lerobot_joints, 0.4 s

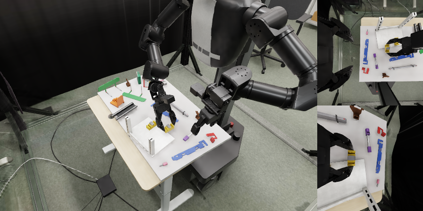R joints -37 -27 77 -95 -8 41 35, 317 50 44, -2 50 -86, 100 4 -1, 62. L joints 4 61 -25 -140 -36 55 -85, 279 257 203, 0 -14 -99, -100 0 0, 92. Camera 788 645 964, -40 -59 -70, -83 56 0
{"right_j1.pos": -36.8, "right_j2.pos": -26.6, "right_j3.pos": 76.5, "right_j4.pos": -94.5, "right_j5.pos": -8.4, "right_j6.pos": 41.3, "right_j7.pos": 35.3, "right_grip.pos": 67, "left_j1.pos": 3.8, "left_j2.pos": 60.8, "left_j3.pos": -25.0, "left_j4.pos": -139.9, "left_j5.pos": -35.9, "left_j6.pos": 54.7, "left_j7.pos": -85.2, "left_grip.pos": 100}

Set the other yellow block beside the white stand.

{"right_j1.pos": -40.9, "right_j2.pos": -24.0, "right_j3.pos": 78.2, "right_j4.pos": -86.4, "right_j5.pos": -7.1, "right_j6.pos": 35.3, "right_j7.pos": 40.3, "right_grip.pos": 23, "left_j1.pos": 3.8, "left_j2.pos": 60.8, "left_j3.pos": -25.0, "left_j4.pos": -139.9, "left_j5.pos": -35.9, "left_j6.pos": 54.7, "left_j7.pos": -85.2, "left_grip.pos": 100}
